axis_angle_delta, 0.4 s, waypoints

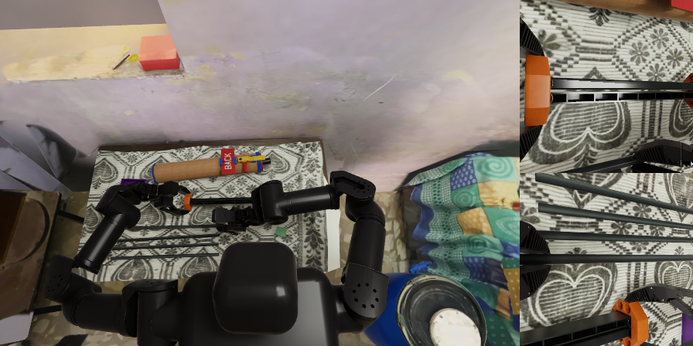R 273 141 48, 1 62 -79, 100 -2 0, 12. L 375 279 31, -1 -56 -83, -100 2 0, 68. Camera 72 -13 1153, 35 -1 -94, -4 -100 -1

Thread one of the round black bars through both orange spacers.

right position: 0.4 -9.8 0.7; rotation: 0.75 -0.53 0.39 0.4; gripper: 0.0
left position: 0.0 0.0 0.0; rotation: -0.43 0.90 0.06 0.1; gripper: 5.2
